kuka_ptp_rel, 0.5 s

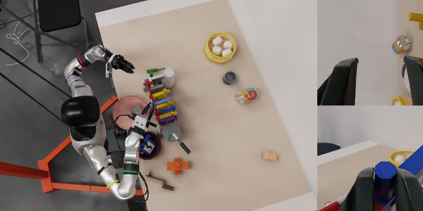R joints -81 -80 63 -46 98 -8 -22, 280 10 311, 64 77 7, 77 -64 -2, 12. L joints 18 57 46 -12 -15 -49 -46, 232 217 245, 74 -67 -9, -17 -7 -98, 31. Camera 224 -340 1413, 7 29 -95, 97 -24 0

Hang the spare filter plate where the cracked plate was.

R: PTP_REL {A1 -2.26, A2 13.81, A3 -10.25, A4 10.02, A5 4.67, A6 18.88, A7 -7.99}
R: GRIP(0.0)
L: GRIP(30.4)
